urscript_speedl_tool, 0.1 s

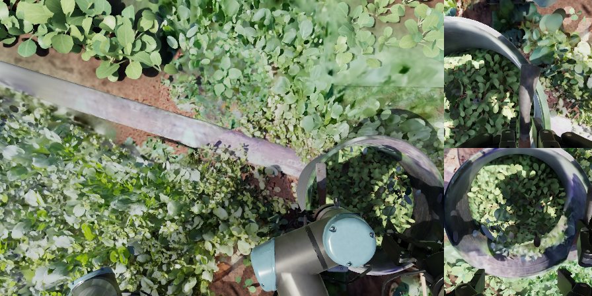R 361 699 -93, 2 87 49, -100 1 3, 88. L 219 819 -84, 14 99 3, -99 14 -1, 22. Camera 1225, -3 100 9, 100 3 0

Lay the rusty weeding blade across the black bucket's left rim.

speedl(in_tool([0.000, 0.000, 0.000, 0.00, 0.00, 0.00]), a=5) # right
rq_move(0) # right
speedl(in_tool([-0.002, -0.001, -0.042, 0.00, 0.00, 0.00]), a=5) # left
rq_move(161) # left
